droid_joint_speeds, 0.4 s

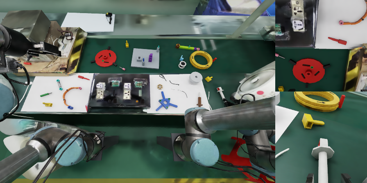R joints -6 -80 146 -146 -38 61, 308 -646 47, 80 2 -60, 19 -95 23, 40. L joints 72 -125 112 -103 -81 -16, 379 368 416, 48 1 -88, -1 100 0, 87. Camera 76 1 753, 38 0 -93, 1 -100 0

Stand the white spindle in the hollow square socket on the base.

[0.03, 0.09, -0.01, -0.08, 0.02, 0.02, 0.66, 0.00, 0.00, 0.00, 0.00, 0.00, 0.00, 0.00]
